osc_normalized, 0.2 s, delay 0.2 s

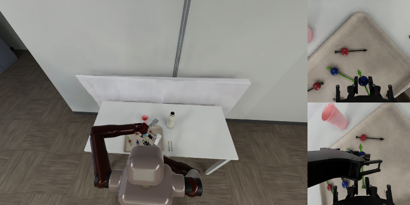R 365 48 61, 68 25 -69, -23 -82 -53, 16. L 418 29 74, 20 -17 -96, -61 -79 1, 24. Camera -118 -35 1232, 63 4 -77, 7 -100 1

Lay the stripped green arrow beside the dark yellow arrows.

[0.000, 0.000, 0.000, 0.000, 0.000, 0.000, 1.00, 0.000, 0.000, 0.000, 0.000, 0.000, 0.000, 0.72]
